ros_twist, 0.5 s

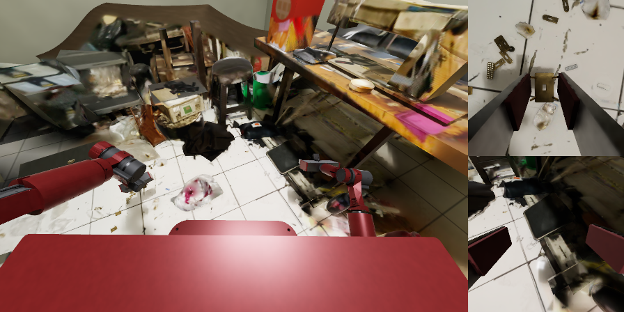R 627 -427 321, 73 0 -69, 0 -100 0, 92. L 573 579 126, 33 21 -92, 57 -82 2, 30. Base. Camera 96 -1 1050, 61 0 -79, 1 -100 1

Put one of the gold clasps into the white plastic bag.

right_twist: {linear: {x: 0.000, y: 0.000, z: 0.000}, angular: {x: 0.00, y: 0.00, z: 0.00}}
right_gripper: {position: 0.092}
left_twist: {linear: {x: 0.030, y: -0.215, z: -0.029}, angular: {x: 0.06, y: 0.05, z: -0.91}}
left_gripper: {position: 0.015}
cmd_vel: {linear: {x: 0.000, y: 0.000}, angular: {z: 0.002}}
